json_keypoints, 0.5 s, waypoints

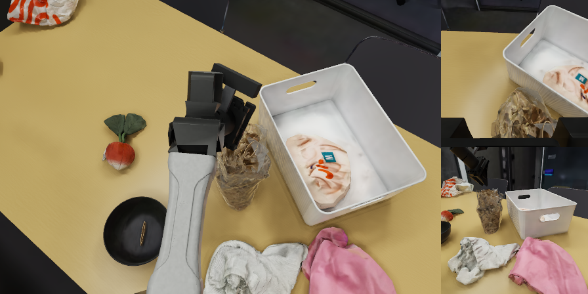R 466 169 246, 71 -4 -70, -5 -100 1, 35. Camera 157 4 863, 39 24 -89, 51 -86 -1
{"arm": {"points": [380.4, 173.7, 330.0, 467.5, 196.5, 246.1, 464.8, 141.6, 246.4]}}

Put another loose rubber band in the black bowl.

{"arm": {"points": [381.7, 170.9, 303.3, 467.3, 192.8, 217.6, 464.6, 138.0, 218.5]}}
